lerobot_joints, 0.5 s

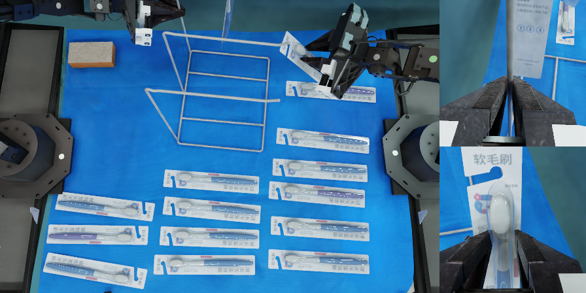R joints -27 -24 52 -25 10 8, 180 -158 166, 43 67 -61, 90 -33 27, 18. L joints 57 5 37 76 -52 -48, 274 104 175, 8 -96 -25, -100 -8 -1, 2. Camera -162 28 768, 24 -1 -97, 0 -100 1
{"right_j1.pos": -27.4, "right_j2.pos": -23.9, "right_j3.pos": 52.4, "right_j4.pos": -25.0, "right_j5.pos": 9.6, "right_j6.pos": 7.9, "right_grip.pos": 29, "left_j1.pos": 56.9, "left_j2.pos": 4.9, "left_j3.pos": 36.8, "left_j4.pos": 75.7, "left_j5.pos": -52.1, "left_j6.pos": -48.4, "left_grip.pos": 3}

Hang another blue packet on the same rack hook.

{"right_j1.pos": -55.6, "right_j2.pos": -16.1, "right_j3.pos": 55.7, "right_j4.pos": -61.2, "right_j5.pos": -44.8, "right_j6.pos": 37.0, "right_grip.pos": 8, "left_j1.pos": 56.9, "left_j2.pos": 4.9, "left_j3.pos": 36.8, "left_j4.pos": 75.7, "left_j5.pos": -52.1, "left_j6.pos": -48.4, "left_grip.pos": 0}
